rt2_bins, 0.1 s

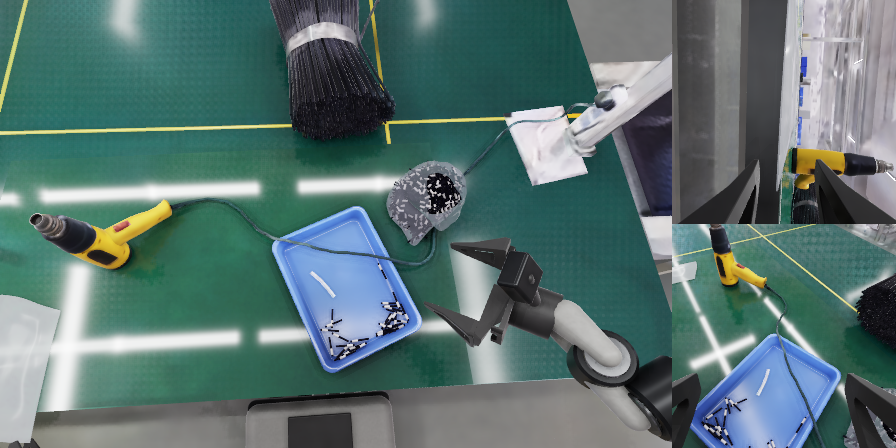R 425 -196 342, 50 77 -40, 84 -54 0, 89. L 217 559 8, 94 33 -9, 8 4 100, 35. Camera 340 -22 852, 32 -6 -95, -8 -100 3

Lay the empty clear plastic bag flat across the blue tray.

0 128 128 128 128 128 128 1 134 130 127 127 127 128 162
